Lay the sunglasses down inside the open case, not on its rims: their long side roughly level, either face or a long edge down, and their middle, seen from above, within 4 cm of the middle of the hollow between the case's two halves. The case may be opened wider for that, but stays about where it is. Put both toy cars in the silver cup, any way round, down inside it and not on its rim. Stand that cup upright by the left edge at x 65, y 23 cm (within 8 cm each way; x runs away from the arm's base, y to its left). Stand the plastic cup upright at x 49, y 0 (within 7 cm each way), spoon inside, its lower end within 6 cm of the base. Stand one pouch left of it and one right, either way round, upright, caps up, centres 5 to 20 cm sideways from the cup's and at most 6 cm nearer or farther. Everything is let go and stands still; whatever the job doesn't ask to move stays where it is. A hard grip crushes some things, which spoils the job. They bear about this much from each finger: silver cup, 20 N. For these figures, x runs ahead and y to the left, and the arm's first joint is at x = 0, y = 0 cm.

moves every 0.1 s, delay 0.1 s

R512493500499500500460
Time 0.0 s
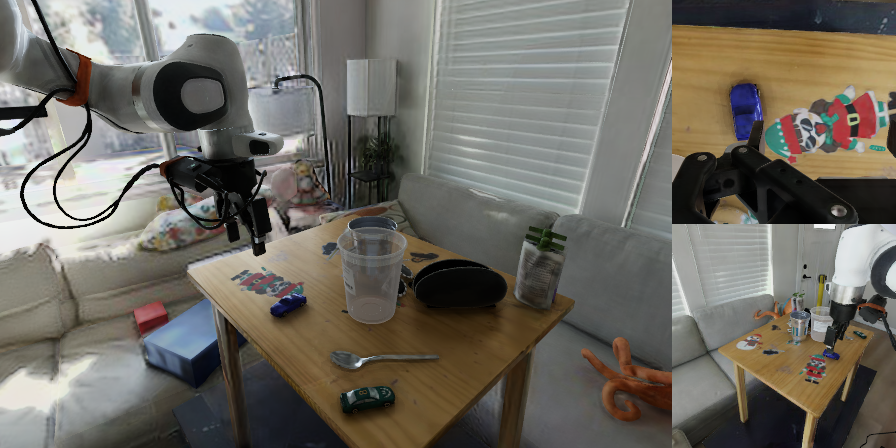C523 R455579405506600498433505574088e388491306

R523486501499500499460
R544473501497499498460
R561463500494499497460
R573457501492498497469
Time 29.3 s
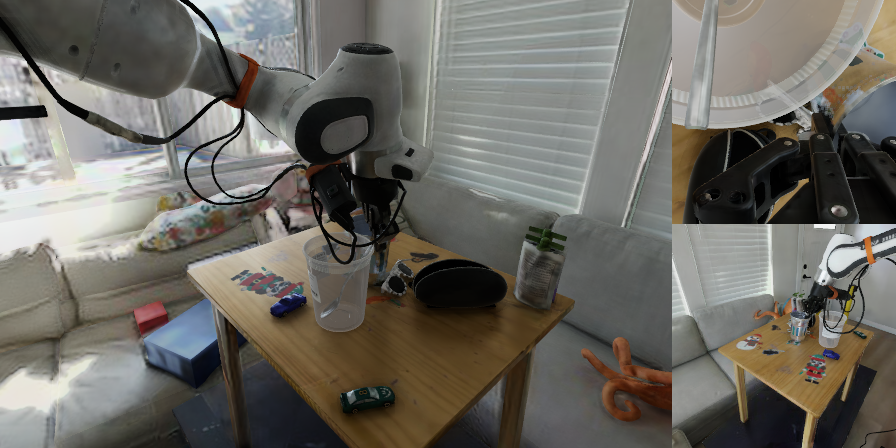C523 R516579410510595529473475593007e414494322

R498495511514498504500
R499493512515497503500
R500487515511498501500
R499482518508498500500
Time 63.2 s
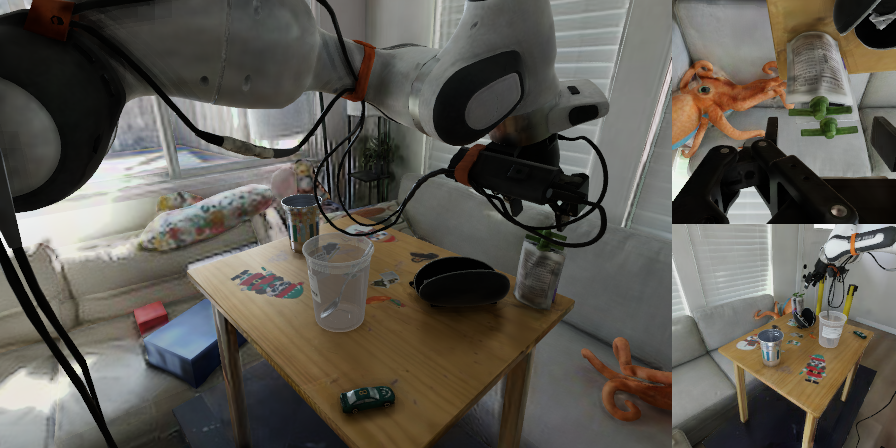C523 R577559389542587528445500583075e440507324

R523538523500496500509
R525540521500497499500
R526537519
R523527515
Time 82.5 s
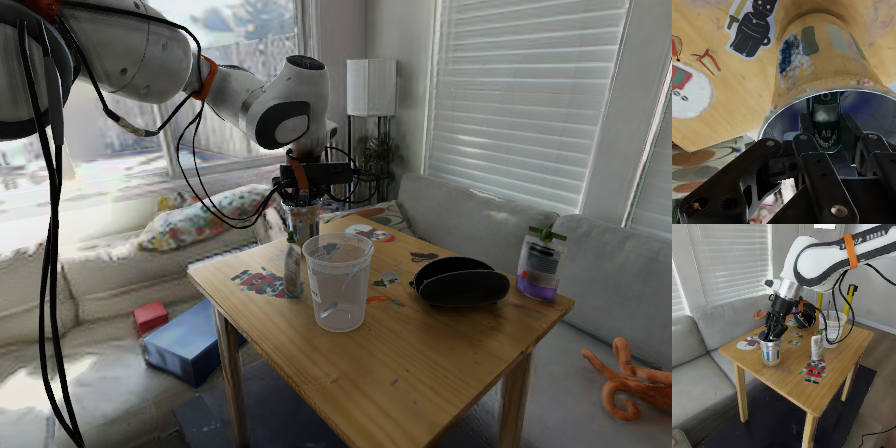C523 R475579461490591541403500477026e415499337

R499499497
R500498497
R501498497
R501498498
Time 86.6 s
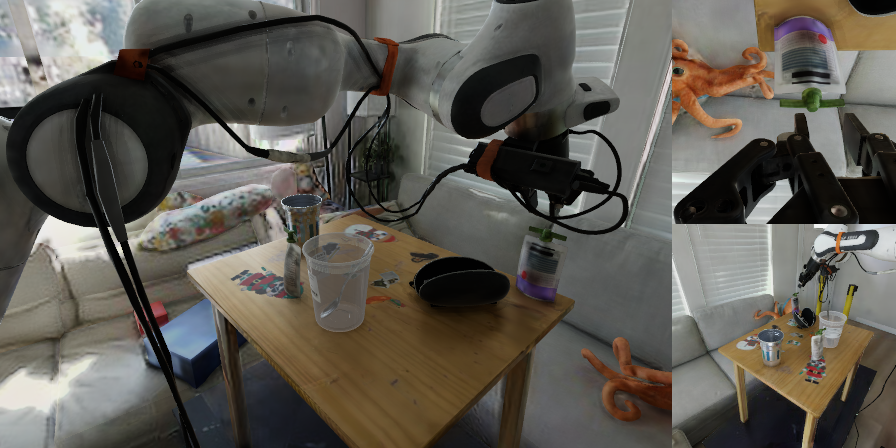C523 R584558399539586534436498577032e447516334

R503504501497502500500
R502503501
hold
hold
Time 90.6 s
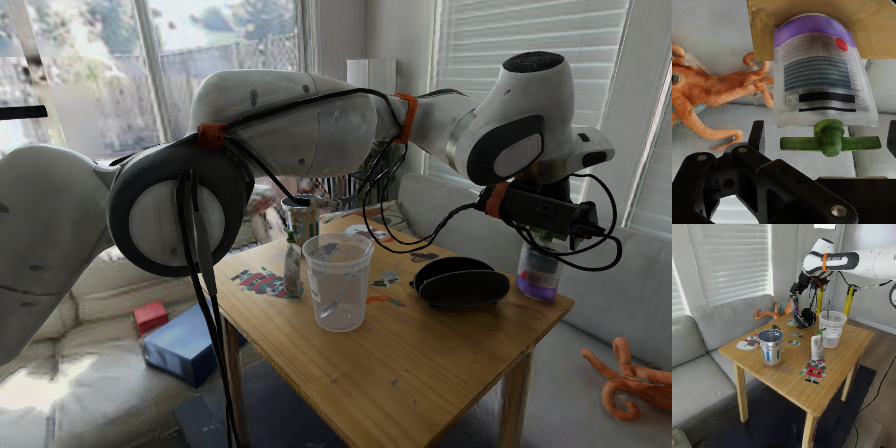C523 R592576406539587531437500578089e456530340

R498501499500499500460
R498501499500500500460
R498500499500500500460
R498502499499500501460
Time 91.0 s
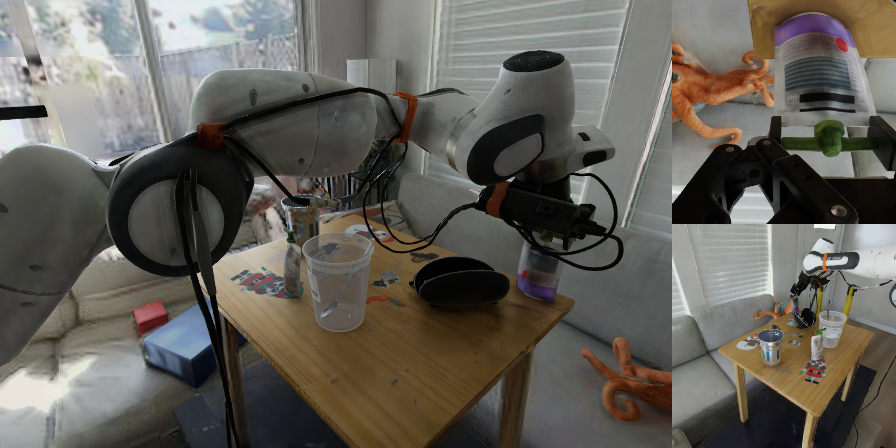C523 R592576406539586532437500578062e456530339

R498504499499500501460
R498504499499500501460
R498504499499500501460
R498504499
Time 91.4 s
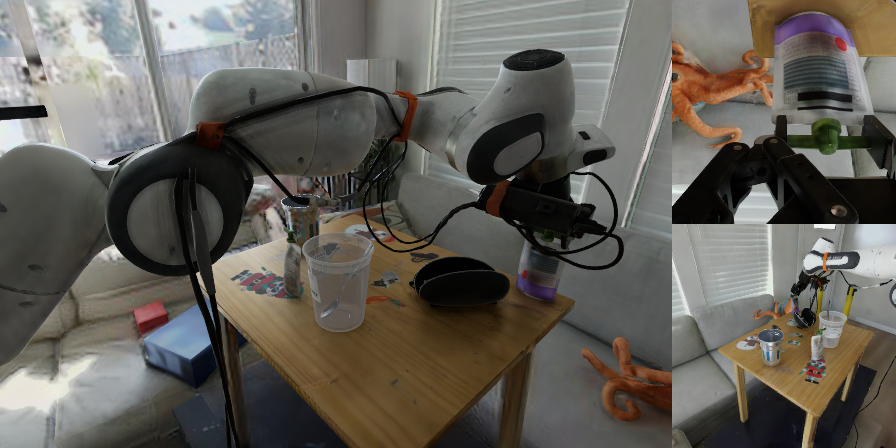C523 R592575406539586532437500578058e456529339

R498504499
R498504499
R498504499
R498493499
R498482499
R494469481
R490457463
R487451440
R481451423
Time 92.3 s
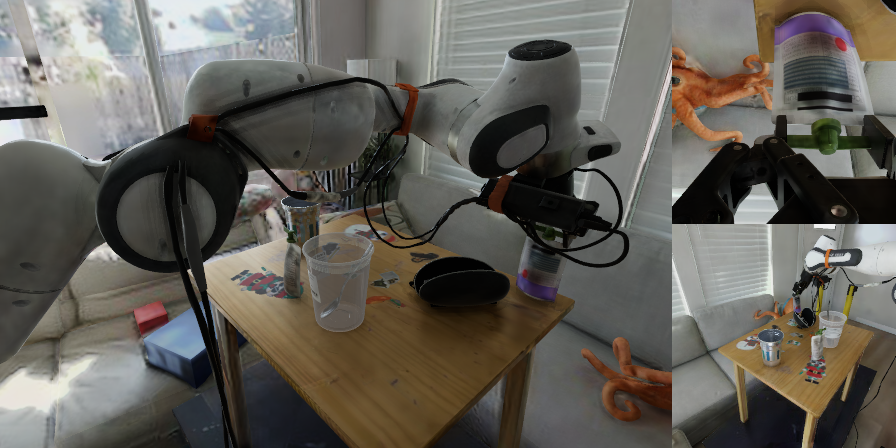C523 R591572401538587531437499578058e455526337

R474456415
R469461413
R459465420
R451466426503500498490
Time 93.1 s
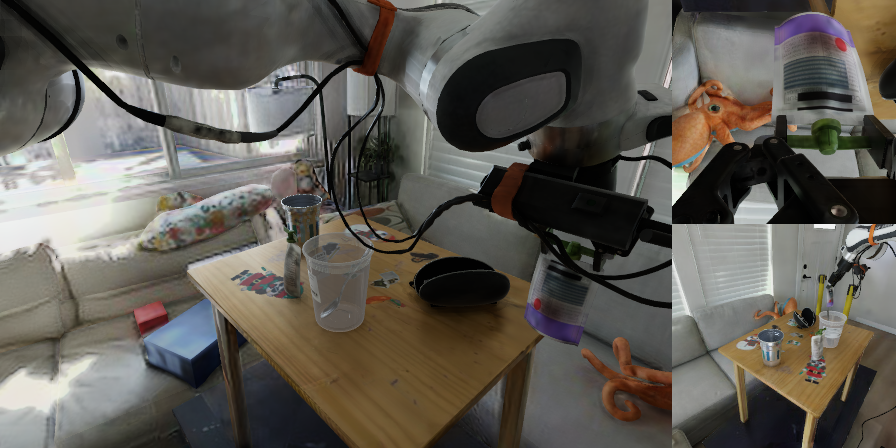C523 R570559358535589530437499577058e429499317

R407481504502501495490
R408484512502502494490
R412491515502503494490
R416497514502504494490
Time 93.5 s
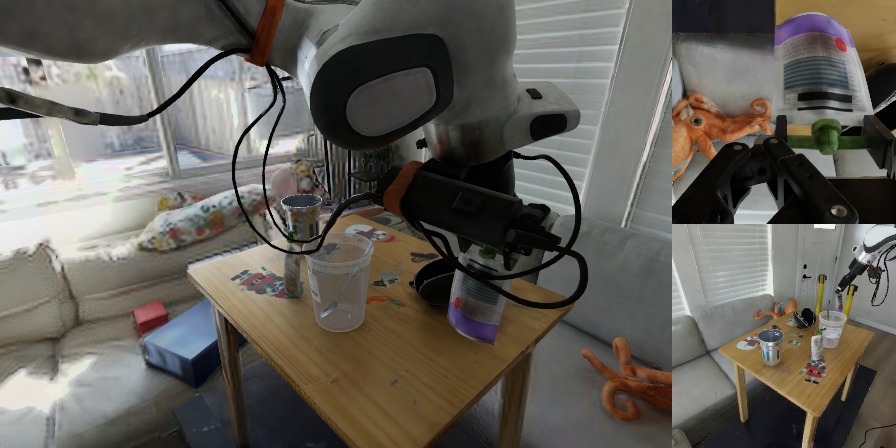C523 R542558359533589531435498576058e405491309

R440516508502504494490
R464533503503504494490
R489532498503504494490
R505526498503505494490
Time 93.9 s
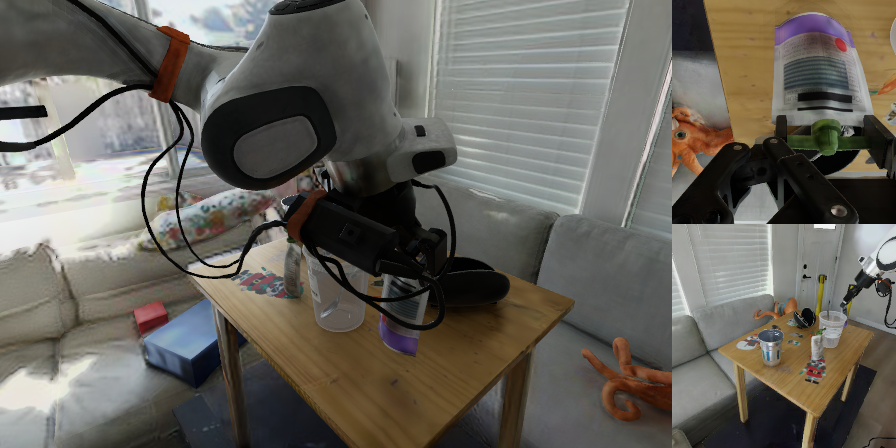C523 R520569363533589531434499575058e389491303

R513509500503504494490
R517498503504503495490
R517494502504503496490
R517494502503503497490
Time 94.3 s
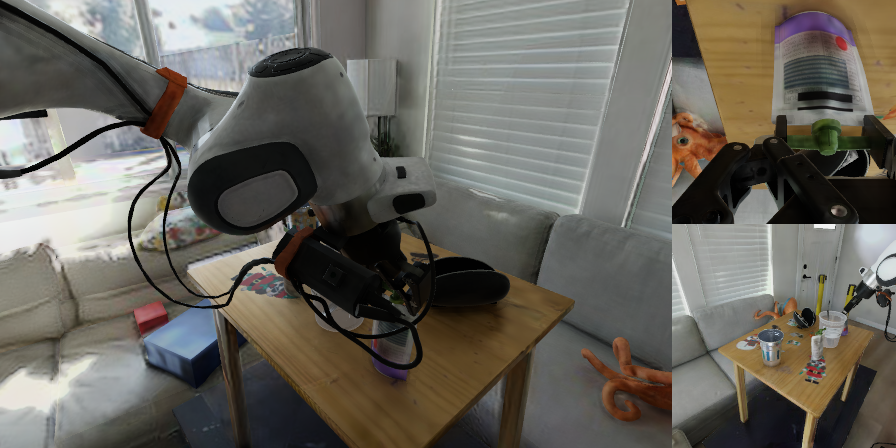C523 R518577362536589530435500576058e388491302

R516494502503503497490
R516494502503503497490
R516494502503503497490
R516494502503503497490
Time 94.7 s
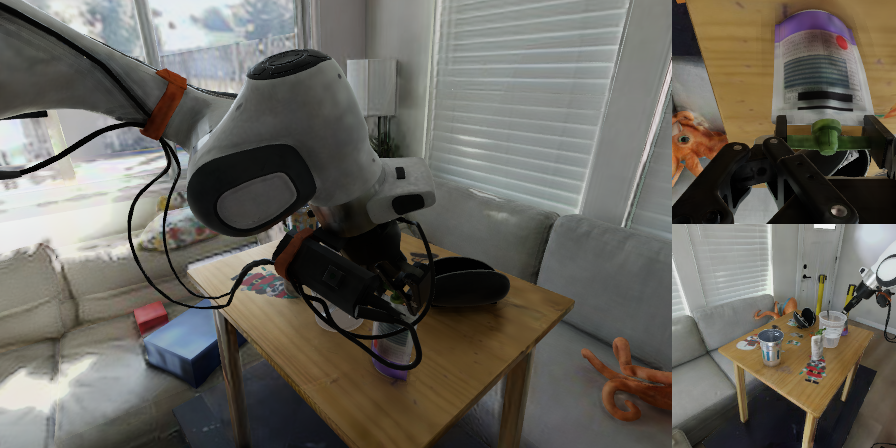C523 R518577362536588530435500576058e388491302

R516494501503503498490
R516494501503503498490
R516494501503503498490
R516494501503503498490
R516494501503503498490
R516494501503503498490
R516494501503502498490
R506495499503502498490
R497496497503501498490
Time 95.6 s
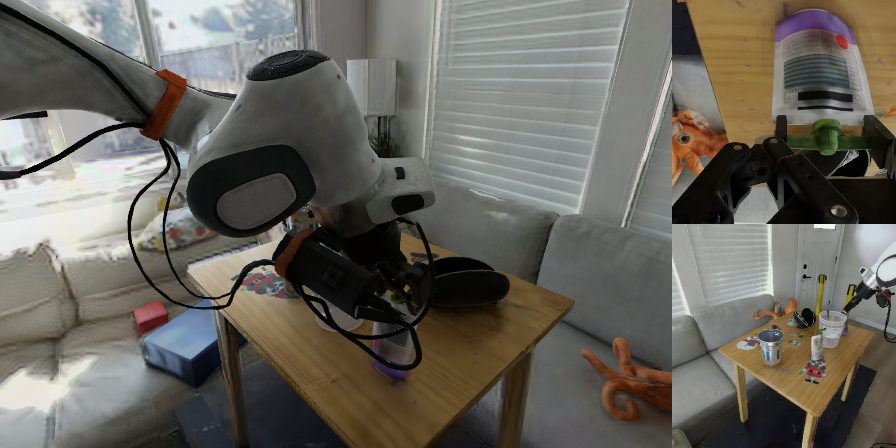C523 R518577362537588530435500576058e388491302

R497496498
R497496498
R499496499
R500496499
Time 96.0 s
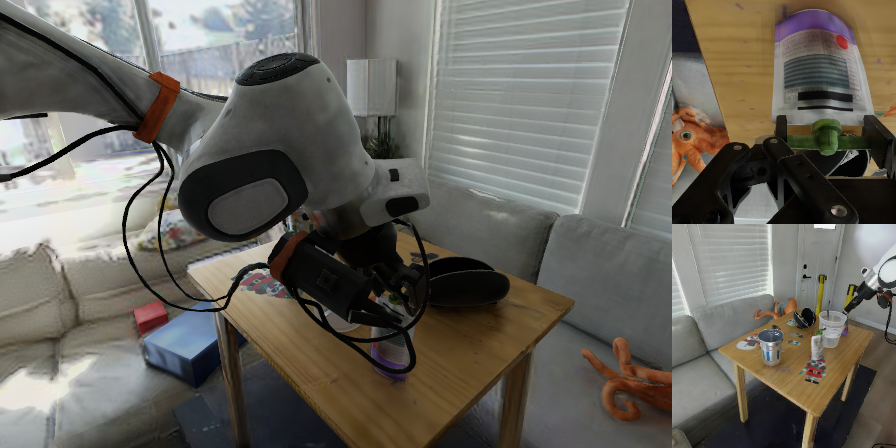C523 R517577362538587531436501577058e386491301

R501496500
R502496500
R502496500
R502496501
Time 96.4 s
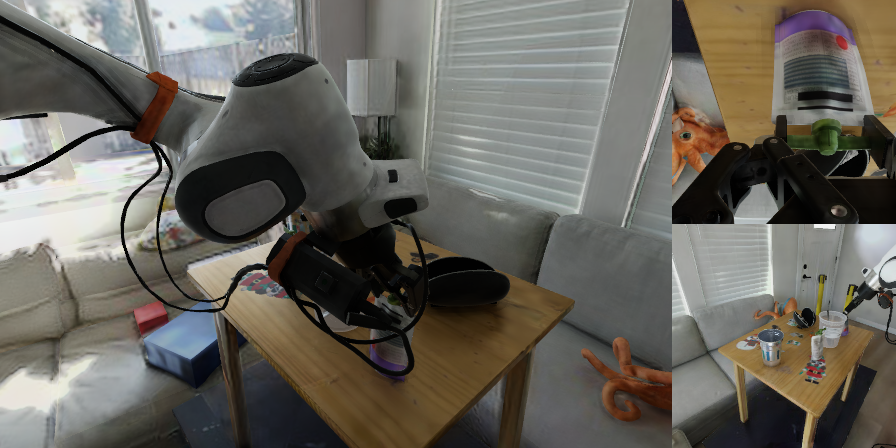C523 R517577362538587532436500577058e386491301

R502496501
R502496501
R502496501
R502496501
R502496501
R502496501500500499530
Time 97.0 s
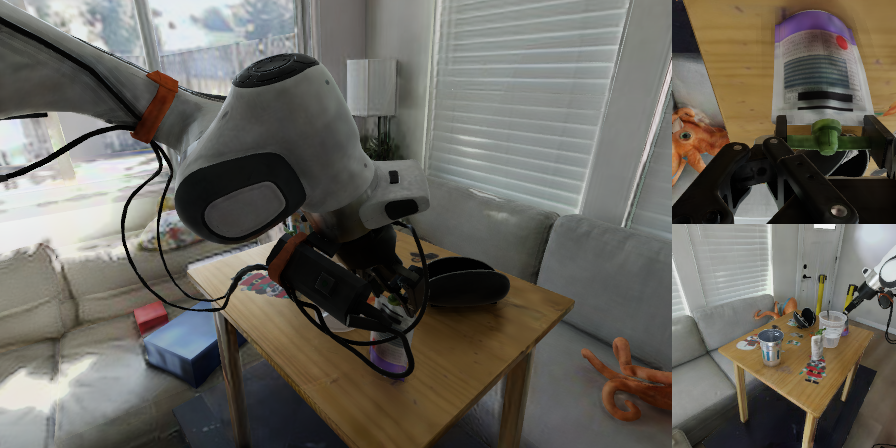C523 R517577361538587532436499577058e386491301

R502496501500500499530
R502496501500500499530
R502496501500500499522
R500490498500500499513
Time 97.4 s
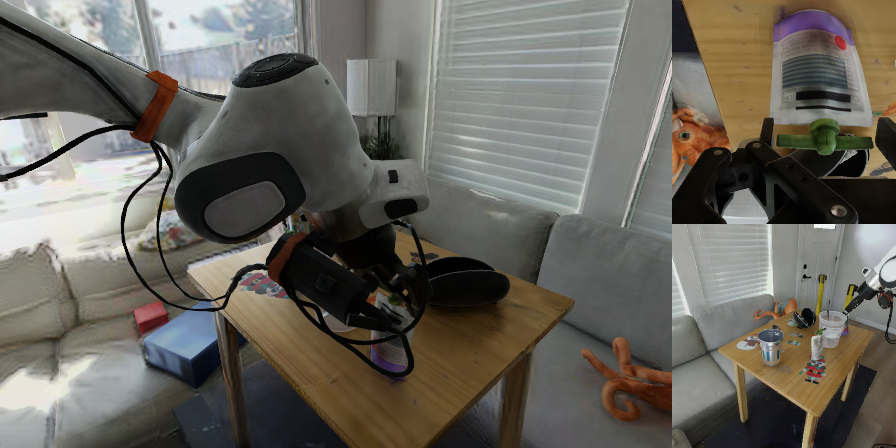C523 R517577362538587532436499577081e386491301

R497484496
R491469490
R485457485
R482453482
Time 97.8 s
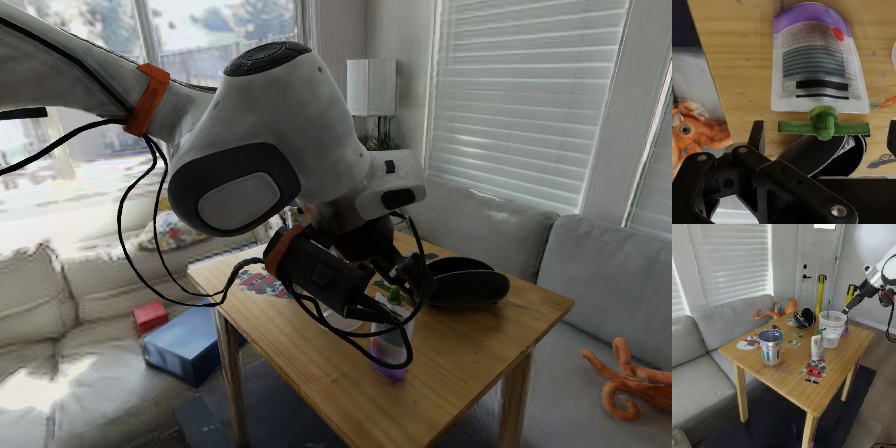C523 R516572362539586533436499576088e383492299

R482454480
R487469483497501501500
R492484487497502502500
R497496490497502502500
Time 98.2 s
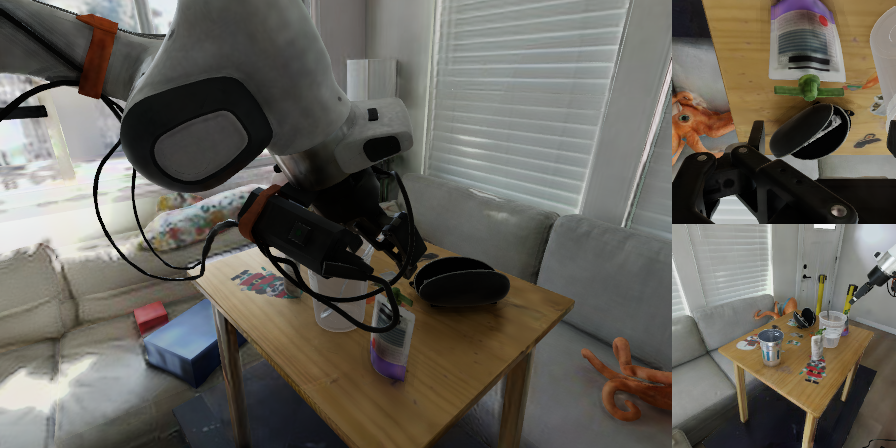C523 R512560359539585535434499575088e375493296

R500502491496503503500
R501503492496503503500
R501503492496503502500
R502501494497502502500
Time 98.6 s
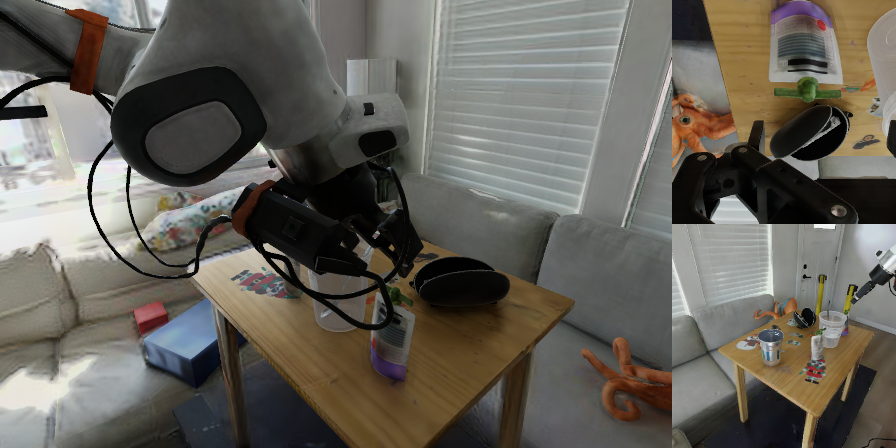C523 R511559358539586534435499576088e374494295

R503500497
R503499499
R502500501
R501500502
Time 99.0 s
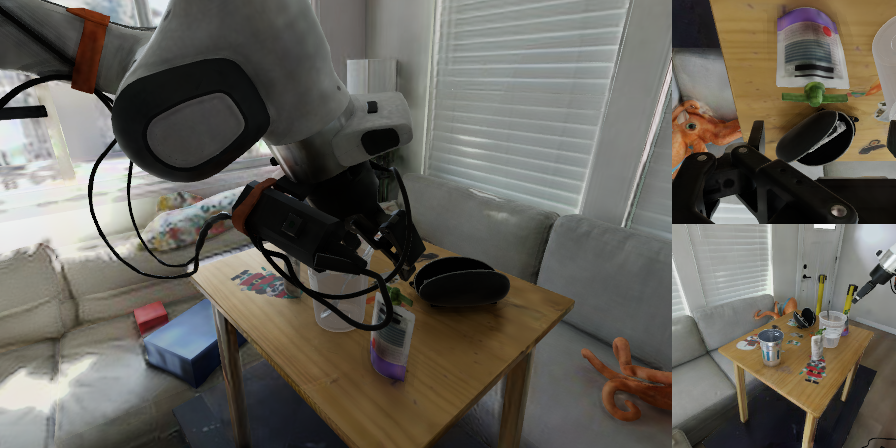C523 R511559356538587532436500577088e374494296

hold
hold
hold
hold
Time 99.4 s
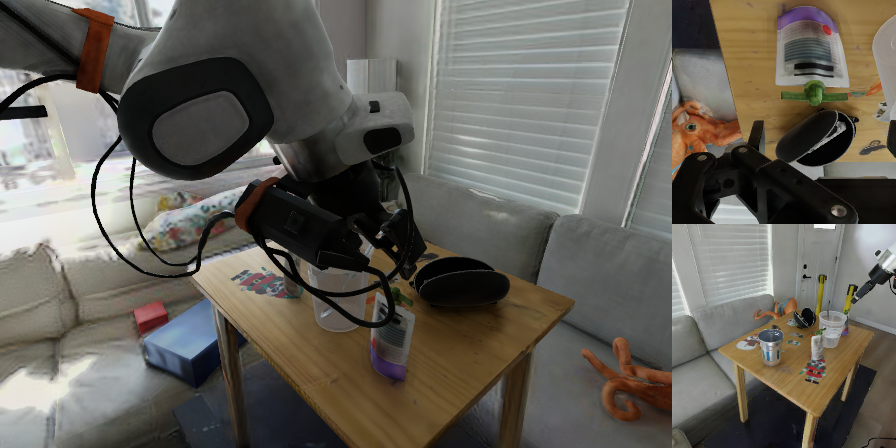C523 R512559357538587532436500577088e375493296

hold
hold
hold
hold
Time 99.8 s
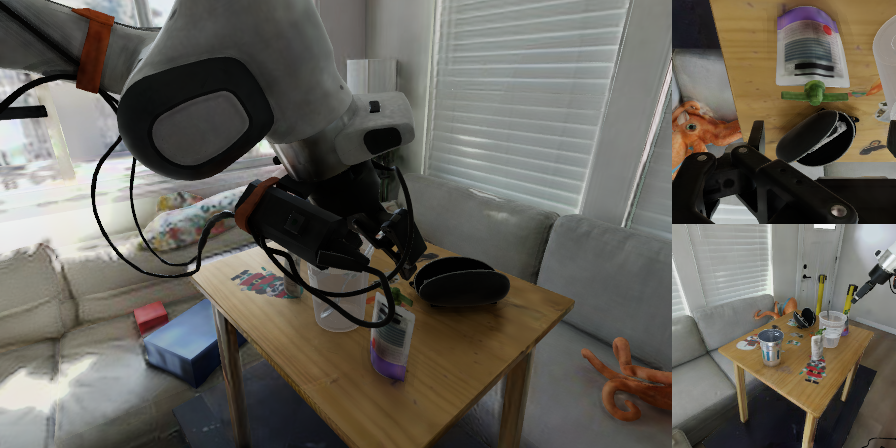C523 R512559357538587532436500577088e375493296

hold
hold
hold
hold
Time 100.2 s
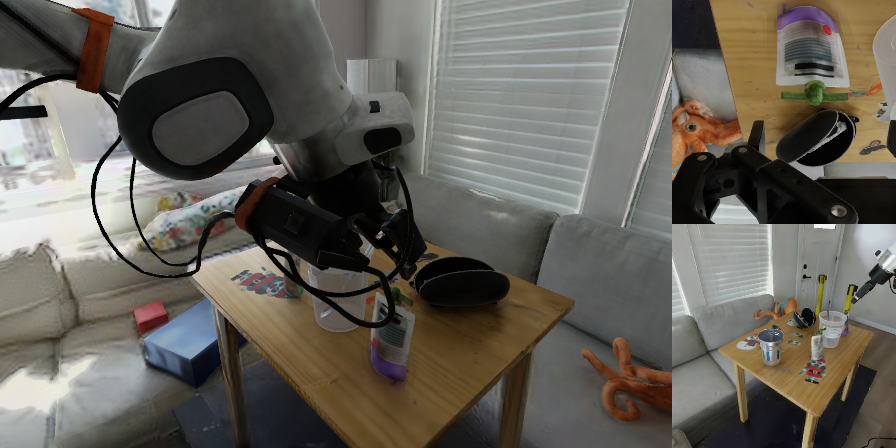C523 R512559357538587532436500577088e375493296

hold
hold
hold
hold
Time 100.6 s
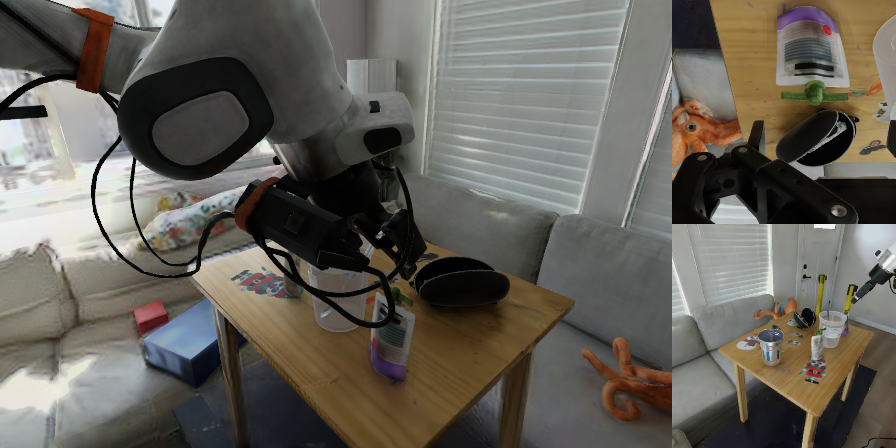C523 R512559357538587532436500577088e375493296

done
